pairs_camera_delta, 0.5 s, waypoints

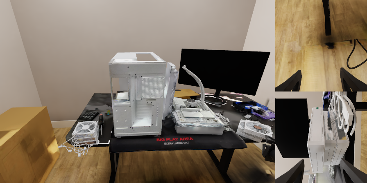R 682 264 718, 30 -35 89, 0 93 37, 53. L -243 641 746, -10 27 96, 99 15 6, 59. Base. Camera 572, 0 -93 -38

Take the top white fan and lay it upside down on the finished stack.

R: position x=+14 y=-15 z=+22 rotation rx=+0.2 ry=+0.0 rz=-0.9 grip=-17 | L: position x=+3 y=-58 z=-31 rotation rx=+1.3 ry=+7.6 rz=+1.5 grip=+2 | base forward=+0 left=+0 turn_left=+0.0
